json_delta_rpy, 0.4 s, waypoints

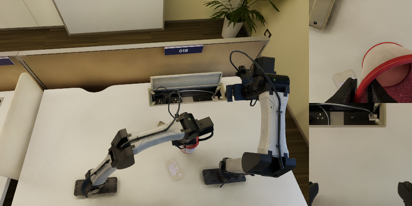R 278 -356 310, 46 0 -89, -1 -100 -1, 81. L 151 -106 144, 20 1 -98, -1 -100 -1, 9. Camera -153 32 969, 53 -3 -84, -8 -100 -1

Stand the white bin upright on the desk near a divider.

{"right": {"position": {"x": -11.7, "y": 128.3, "z": -78.8}, "rotation": {"roll": 10.2, "pitch": 9.7, "yaw": -6.9}}, "left": {"position": {"x": 43.7, "y": 152.6, "z": -2.2}, "rotation": {"roll": 0.0, "pitch": 0.4, "yaw": -0.3}, "grip": 0.00}}
